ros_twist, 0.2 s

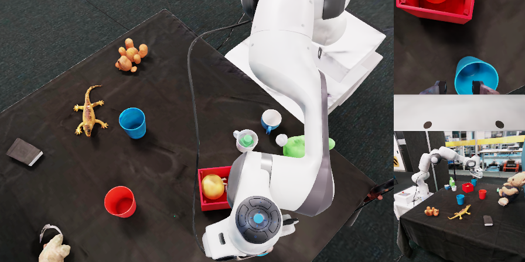R 594 333 113, -7 5 -100, -88 47 8, 38. Camera 739 318 851, -30 -33 -89, -74 67 0

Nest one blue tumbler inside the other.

twist: {linear: {x: 0.003, y: 0.008, z: -0.011}, angular: {x: 0.01, y: 0.01, z: -0.02}}
gripper: {position: 0.030}
